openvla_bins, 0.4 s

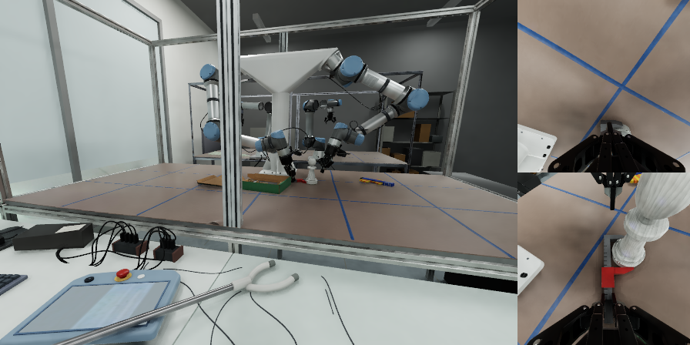R 220 43 1417, 35 89 28, 26 20 -94, 16. L 418 -10 1449, -37 93 8, 26 19 -95, 0. Camera 341, 0 -98 -20

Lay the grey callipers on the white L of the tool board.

128 116 126 128 128 128 0 128 128 128 128 128 128 0
